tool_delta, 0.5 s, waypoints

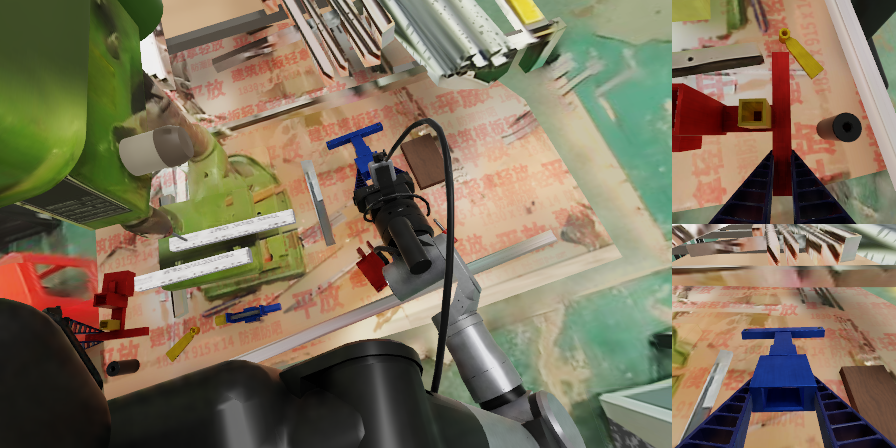R -2 716 344, -31 37 87, 94 0 33, 54. L -611 760 -12, 55 83 4, 11 -3 -99, 18. Camera 843, -11 95 29, 99 11 0

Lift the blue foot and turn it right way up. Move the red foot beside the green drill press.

R509497485505491510460 L546506521501503499482
